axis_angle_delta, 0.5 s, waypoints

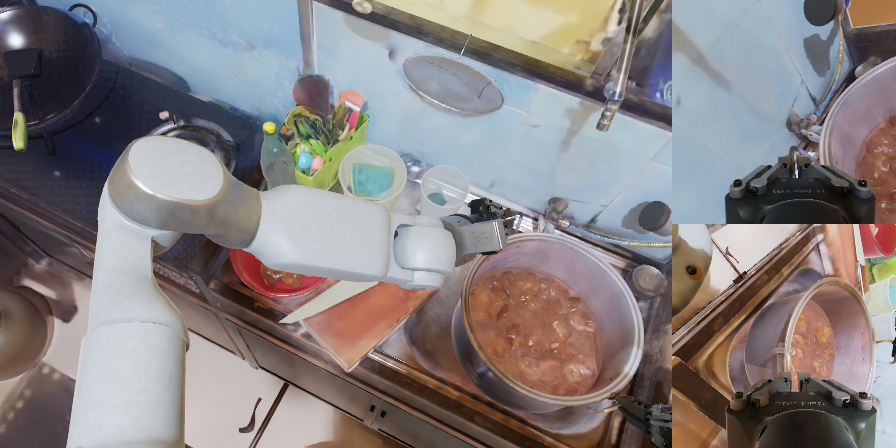R 251 -329 155, 49 41 -77, 73 30 62, 8. L 554 -181 142, 56 -61 -57, -83 -32 -46, 8. Camera 81 74 1007, 44 5 -90, 12 -99 0

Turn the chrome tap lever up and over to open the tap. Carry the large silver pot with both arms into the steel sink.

right position: 0.4 0.4 -3.5; rotation: 0.07 0.54 -0.84 0.6; gripper: 0.0
left position: 0.8 -0.7 -2.5; rotation: -0.66 -0.75 -0.06 1.4; gripper: 0.0
